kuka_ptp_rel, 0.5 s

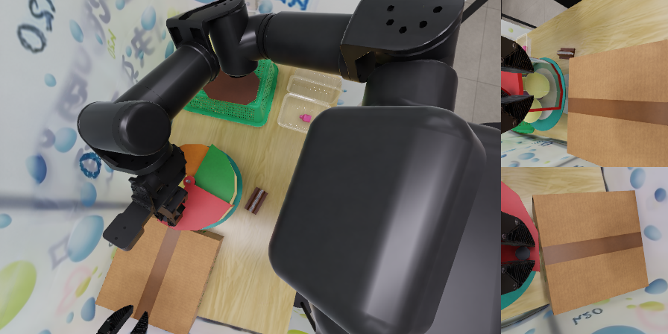R joints -63 -16 61 -105 -97 89 -35, 349 91 312, 12 39 -91, 96 -27 1, 17. L joints -66 90 -71 -116 -146 -12 74, 335 296 380, -11 -56 -82, 99 -11 -6, 27. Camera 156 19 973, 4 -15 -99, -97 -25 0

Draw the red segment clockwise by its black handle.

R: PTP_REL {A1 0.38, A2 -6.54, A3 6.60, A4 -1.26, A5 -22.05, A6 -28.50, A7 -30.61}
R: GRIP(11.1)
L: GRIP(27.7)
